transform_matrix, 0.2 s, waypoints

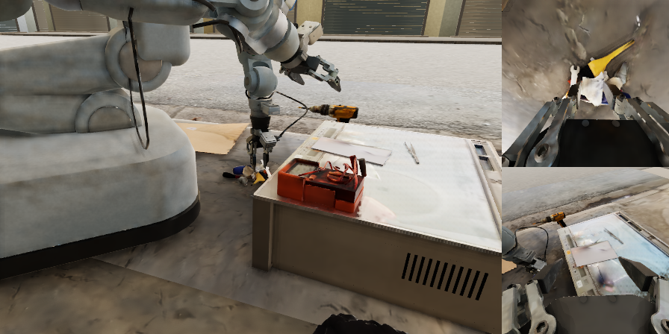R 298 -323 372, 78 24 -59, 28 -96 -2, 101. L 305 -7 44, 0 0 -100, -100 -3 0, 39. Camera -196 -961 512, 40 82 -40, 90 -44 0
right matrix: 0.565 0.281 0.775 0.298 0.153 -0.959 0.237 -0.323 0.811 -0.016 -0.585 0.372; gripper: 0.101
left matrix: 0.031 -1.000 0.000 0.305 -0.999 -0.031 0.004 -0.007 -0.004 0.000 -1.000 0.044; gripper: 0.039

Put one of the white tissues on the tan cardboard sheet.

left matrix: 0.031 -1.000 0.001 0.305 -1.000 -0.031 0.003 -0.007 -0.003 -0.001 -1.000 0.044; gripper: 0.032
